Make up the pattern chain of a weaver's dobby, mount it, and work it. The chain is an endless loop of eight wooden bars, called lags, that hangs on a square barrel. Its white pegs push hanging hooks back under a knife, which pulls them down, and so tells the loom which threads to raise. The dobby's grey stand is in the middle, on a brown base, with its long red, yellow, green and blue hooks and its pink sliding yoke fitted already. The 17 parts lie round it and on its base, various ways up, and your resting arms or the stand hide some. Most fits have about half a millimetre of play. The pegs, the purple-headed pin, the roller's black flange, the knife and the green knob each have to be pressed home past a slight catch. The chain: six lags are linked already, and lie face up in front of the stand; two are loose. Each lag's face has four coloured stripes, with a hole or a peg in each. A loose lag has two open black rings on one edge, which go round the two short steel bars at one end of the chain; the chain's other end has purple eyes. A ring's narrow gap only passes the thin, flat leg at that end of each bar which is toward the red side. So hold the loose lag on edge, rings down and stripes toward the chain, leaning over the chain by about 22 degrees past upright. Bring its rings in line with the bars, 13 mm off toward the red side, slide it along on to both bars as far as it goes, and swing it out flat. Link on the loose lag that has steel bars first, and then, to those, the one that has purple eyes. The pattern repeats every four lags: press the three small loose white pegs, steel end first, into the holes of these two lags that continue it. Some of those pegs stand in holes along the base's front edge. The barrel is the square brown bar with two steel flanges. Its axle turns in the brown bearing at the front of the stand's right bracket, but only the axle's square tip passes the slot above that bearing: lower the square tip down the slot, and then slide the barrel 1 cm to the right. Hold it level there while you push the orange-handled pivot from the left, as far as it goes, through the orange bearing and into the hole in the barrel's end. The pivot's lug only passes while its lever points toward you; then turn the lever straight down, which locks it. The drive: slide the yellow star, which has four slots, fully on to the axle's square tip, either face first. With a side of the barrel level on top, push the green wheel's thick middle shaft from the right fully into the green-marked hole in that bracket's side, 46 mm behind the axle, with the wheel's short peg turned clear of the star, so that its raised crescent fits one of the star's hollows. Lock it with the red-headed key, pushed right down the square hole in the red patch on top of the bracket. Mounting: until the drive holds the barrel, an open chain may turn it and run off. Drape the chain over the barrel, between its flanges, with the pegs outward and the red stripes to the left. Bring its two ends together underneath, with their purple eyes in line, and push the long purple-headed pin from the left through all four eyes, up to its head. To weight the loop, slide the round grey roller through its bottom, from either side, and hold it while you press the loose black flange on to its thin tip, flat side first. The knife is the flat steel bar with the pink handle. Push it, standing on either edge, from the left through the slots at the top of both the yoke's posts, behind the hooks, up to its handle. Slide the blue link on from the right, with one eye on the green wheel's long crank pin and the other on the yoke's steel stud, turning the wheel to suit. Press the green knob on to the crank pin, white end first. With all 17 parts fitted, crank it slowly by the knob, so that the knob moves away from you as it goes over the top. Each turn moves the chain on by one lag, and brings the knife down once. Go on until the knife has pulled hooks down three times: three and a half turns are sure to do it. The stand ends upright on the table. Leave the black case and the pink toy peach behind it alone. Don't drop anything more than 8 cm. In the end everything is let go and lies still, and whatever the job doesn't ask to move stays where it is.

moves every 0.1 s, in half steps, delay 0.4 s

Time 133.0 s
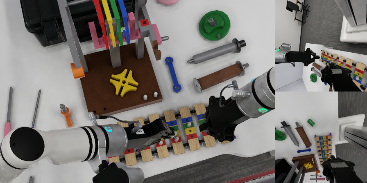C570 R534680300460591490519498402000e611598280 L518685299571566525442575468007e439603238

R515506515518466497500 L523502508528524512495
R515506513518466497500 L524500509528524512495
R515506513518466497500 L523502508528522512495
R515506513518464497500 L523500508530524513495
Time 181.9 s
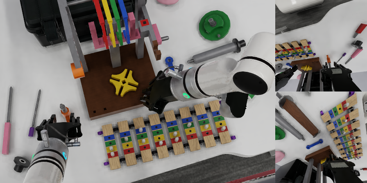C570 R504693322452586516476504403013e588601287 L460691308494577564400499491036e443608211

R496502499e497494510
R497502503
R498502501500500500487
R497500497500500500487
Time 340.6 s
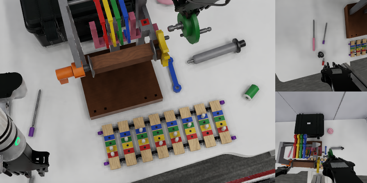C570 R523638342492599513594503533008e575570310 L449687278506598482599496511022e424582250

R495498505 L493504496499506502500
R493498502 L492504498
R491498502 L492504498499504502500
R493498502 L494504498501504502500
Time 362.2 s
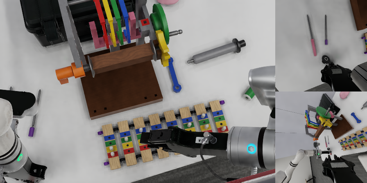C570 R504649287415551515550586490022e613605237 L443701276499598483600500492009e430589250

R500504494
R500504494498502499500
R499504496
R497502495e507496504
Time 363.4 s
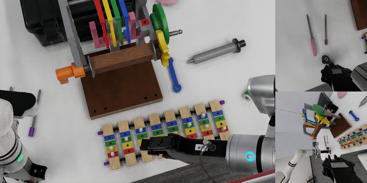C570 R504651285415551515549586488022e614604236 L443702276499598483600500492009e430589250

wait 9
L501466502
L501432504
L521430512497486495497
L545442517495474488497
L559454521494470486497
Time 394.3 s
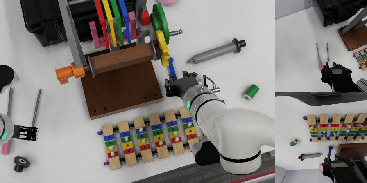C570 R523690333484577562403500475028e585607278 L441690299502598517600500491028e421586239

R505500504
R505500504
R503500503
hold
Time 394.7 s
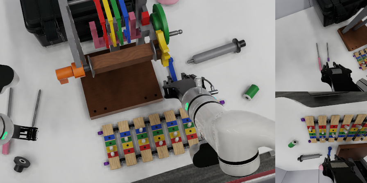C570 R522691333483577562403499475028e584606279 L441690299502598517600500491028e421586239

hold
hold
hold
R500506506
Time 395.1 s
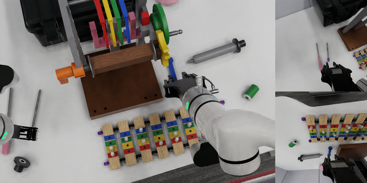C570 R522691333484577562403500475028e584606279 L441690299502598517600500491028e421586239

R498512514
R496514515
R494512513
R493510510e485492517
R493510510e484490518
R494506513
R500504508
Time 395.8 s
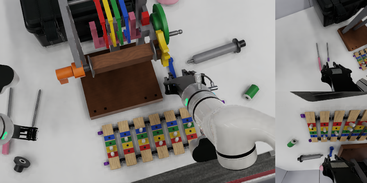C570 R522693336484577562403500475028e583606280 L441690299502598517600500491028e421586239

R497506503
R497508503
R497508503
R497506503e489494511
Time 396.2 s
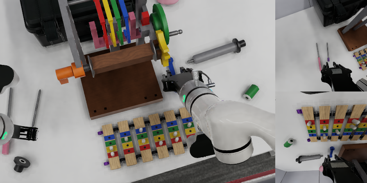C570 R522695338484577562403500475028e580605282 L441690299502598517600500491028e421586239

R496506505e489492511
R498504508
R500504506
R496506501
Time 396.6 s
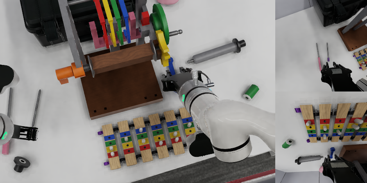C570 R521697338484577562403500476028e579605282 L441690299502598517600500491028e421586239

R496504499
R498504499500500500488
R498504501500500500488
R497506503500500500491
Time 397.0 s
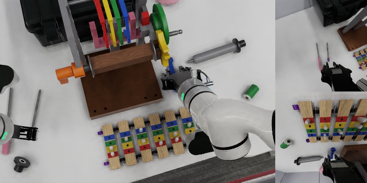C570 R521698340484577562403500475028e578604284 L441690299502598517600500491028e421586239

R498506501
R498504501
R498504501
R498502501
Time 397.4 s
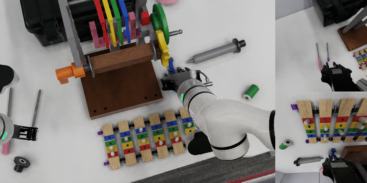C570 R521699340485577562403500476018e577604283 L441690299502598517600500491028e421586239

hold
R498502501
R498504501
R498502501500500500484
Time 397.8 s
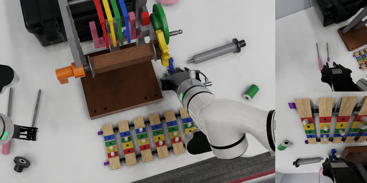C570 R521700340485577562403500476016e576604283 L441690299502598517600500491028e421586239

R498500499500500500484
R498500499500500500491
R500500500500500500491
R500500500500500500491
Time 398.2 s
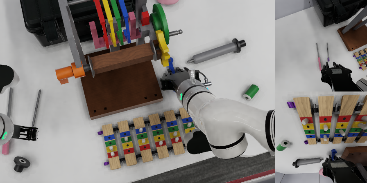C570 R521700340485577562403500476013e576604283 L441690299502598517600500491028e421586239

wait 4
R502464494
R504428487499502502491
R526414482490512506491
R547414482481522509491
R550418483476526510491
R549424483474526511491
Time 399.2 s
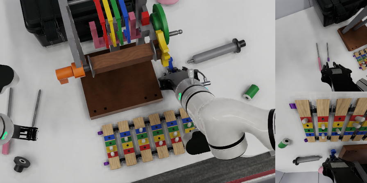C570 R520695339484577562403500475010e578603284 L441690299502598517600500491028e421586239

R537434486473524513491
R531444494475524516491
R518456501477524516491e531490502
R511466505476522518491e523494498
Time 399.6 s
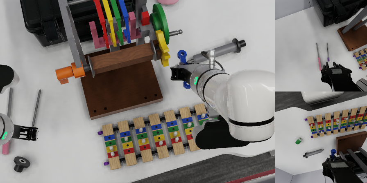C570 R526678335486584553401490490010e589599290 L441690299502598517600500491028e421586239

R505474504476522520491
R504474507476522520491
R504474509475522522491
R503474511477522523491
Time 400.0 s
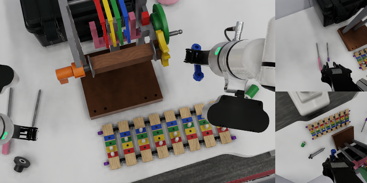C570 R530667334483590540403478510010e596595293 L441690299502598517600500491028e421586239

R504476509478522521491
R502478509476522520491
R502482509475520522491
R502484509477520523491
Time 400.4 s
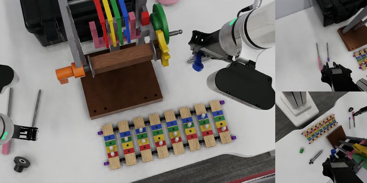C570 R530661335474593527410466529010e600592294 L441690299502598517600500491028e421586239

R502490507475520522491
R498494506475520524491
R498496506475520524491e502512486
R499498504475520524491e499514487
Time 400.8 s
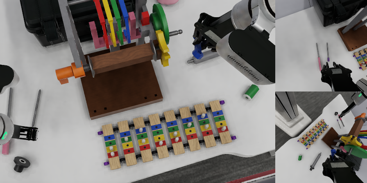C570 R529656337462591516422459548010e603591294 L441690299502598517600500491028e421586239

R496500499475520524491
R498500501475518524491
R497498503475518524491
R496498505475520524491
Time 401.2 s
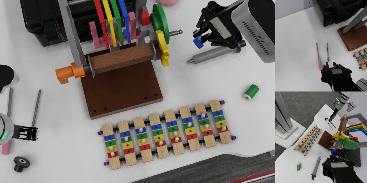C570 R529654339449586507437457564010e604592293 L441690299502598517600500491028e421586239

R493496502474518526491
R495496503474518526491
R491496502479516521491
R487496501485512515491
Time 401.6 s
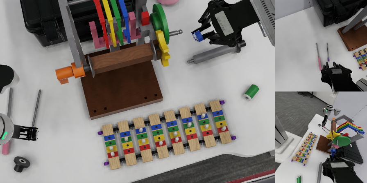C570 R528654340435576500454460579010e604593291 L441690299502598517600500491028e421586239

R488498499489508511491
R490500497494504507491
R491498495
R491498495
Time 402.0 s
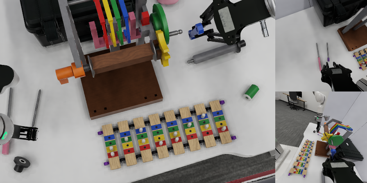C570 R527653341424565498470467589010e602594291 L441690299502598517600500491028e421586239

R494502498
R495504496
R495502496
R493502496
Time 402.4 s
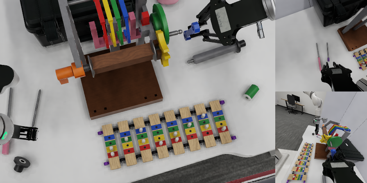C570 R525652341421562498473469591010e601594291 L441690299502598517600500491028e421586239

R495502496
R495502496
R495502496
R495504496
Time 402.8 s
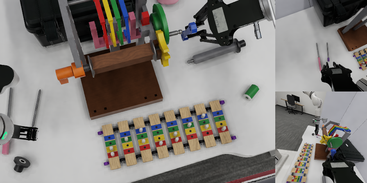C570 R524652340421562498473469591010e601595291 L441690299502598517600500491028e421586239

R495502496
R495502496
R497502497
R501504498
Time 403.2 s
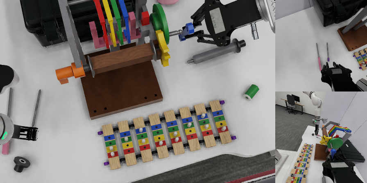C570 R523652340421562498473469591010e600595291 L441690299502598517600500491028e421586239

hold
hold
hold
hold
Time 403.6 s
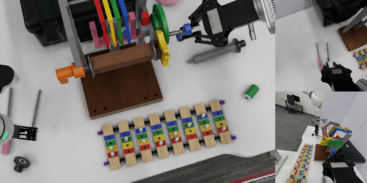C570 R522652340421562498473469591010e600595291 L441690299502598517600500491028e421586239

R501502498498500501490
R499504498
hold
R496496499
R496496501
R494496500
R492496498
R492498498
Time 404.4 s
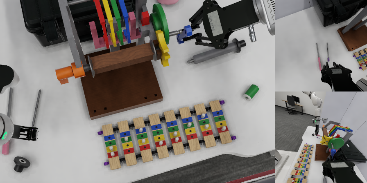C570 R522654339421561497474470592010e600595291 L441690299502598517600500491028e421586239

R497500497
R498500499
hold
R498498501
R496500501
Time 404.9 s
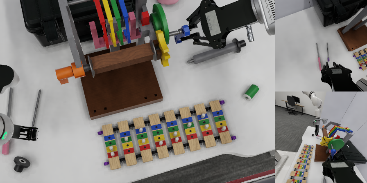C570 R521653339421561497473470592010e599596291 L441690299502598517600500491028e421586239

R496500501
R496502499
R496500499
R497498497
R499496498
R498498499
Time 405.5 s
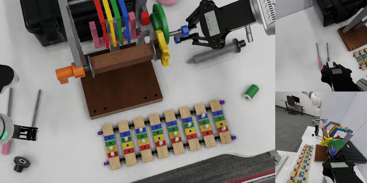C570 R520653339421561497474470592010e599596291 L441690299502598517600500491028e421586239

hold
R498500501
R496500501
R496500499
R495500496
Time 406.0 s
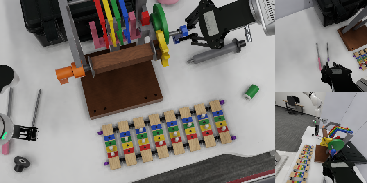C570 R520653339421561497474470592010e599596290 L441690299502598517600500491028e421586239

R494500498
R494500498
R496498499
R497498497
